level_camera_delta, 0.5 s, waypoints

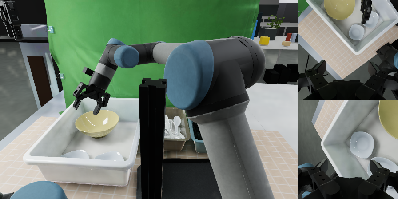R -253 386 685, -44 80 -40, 60 59 53, 85. L -418 96 641, 2 100 0, 67 -1 -74, 85. Camera 630, 0 44 90, 100 0 0

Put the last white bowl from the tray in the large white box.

R502500501500501500501 L500500500
